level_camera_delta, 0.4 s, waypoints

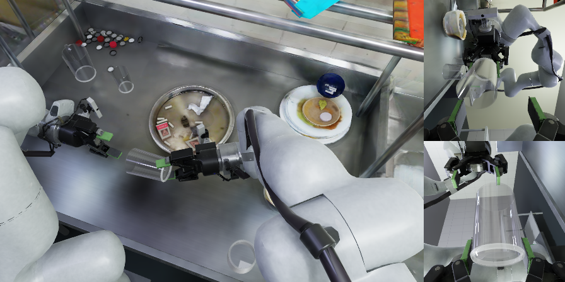R -143 766 399, -99 6 -15, 7 100 -1, 68. L -271 734 457, 95 0 -33, 0 -100 -1, 88. Camera 974, 0 84 54, 100 0 0

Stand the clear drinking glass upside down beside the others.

R545529445483504446460 L457526638522497556500
